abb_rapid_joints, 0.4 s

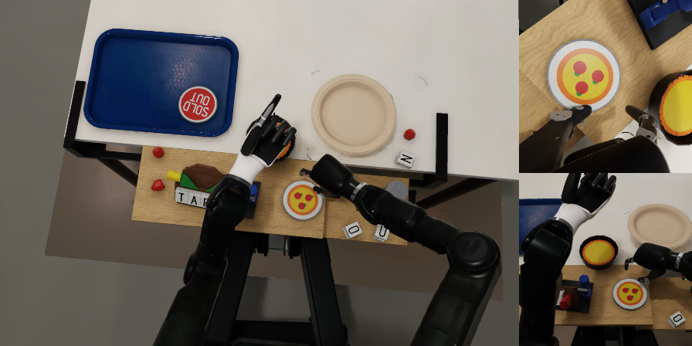R joints -74 -39 104 9 3 4 -17, 476 -49 54, 0 33 -94, 61 75 27, 42, tips 0 96 184, 1 151 181, -8 100 123, -30 101 120, -51 110 120. L joints -45 -2 0 -14 -83 21 54, 551 59 406, 56 -14 82, 76 -30 -58, 28, tips 12 109 184, 12 152 185, 14 106 127, 37 110 123, 59 116 121. Camera 226 54 1233, 22 2 -98, 9 -100 0
T_ROB_R: MoveAbsJ [-74.4,-38.6,103.6,8.7,2.6,3.5,-16.8], vmax, fine, tool0;
T_ROB_R: g_MoveTo 42.3;
T_ROB_R: Set_thumb [-0.5,95.8,183.5];
T_ROB_R: Set_index [0.7,150.7,181.2];
T_ROB_R: Set_middle [-7.9,100.3,123.4];
T_ROB_R: Set_ring [-29.8,100.9,120.1];
T_ROB_R: Set_little [-51.3,110.0,120.0];
T_ROB_L: MoveAbsJ [-45.1,-1.7,0.2,-14.2,-82.7,21.5,53.9], vmax, fine, tool0;
T_ROB_L: g_MoveTo 27.9;
T_ROB_L: Set_thumb [12.0,109.3,183.5];
T_ROB_L: Set_index [11.9,151.7,184.9];
T_ROB_L: Set_middle [14.4,105.7,127.1];
T_ROB_L: Set_ring [36.8,110.2,123.1];
T_ROB_L: Set_little [58.9,116.0,120.7];

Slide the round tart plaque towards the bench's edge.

T_ROB_R: MoveAbsJ [-77.4,-36.9,107.0,9.9,-2.8,4.4,-14.7], vmax, fine, tool0;
T_ROB_R: g_MoveTo 48.0;
T_ROB_R: Set_thumb [-0.5,96.1,183.5];
T_ROB_R: Set_index [0.7,150.4,181.2];
T_ROB_R: Set_ring [-29.7,100.9,120.0];
T_ROB_L: MoveAbsJ [-40.3,2.9,-8.5,-20.9,-88.1,19.9,55.5], vmax, fine, tool0;
T_ROB_L: g_MoveTo 34.0;
T_ROB_L: Set_thumb [11.9,109.8,183.4];
T_ROB_L: Set_index [11.9,151.2,184.8];
T_ROB_L: Set_ring [36.8,110.2,123.0];
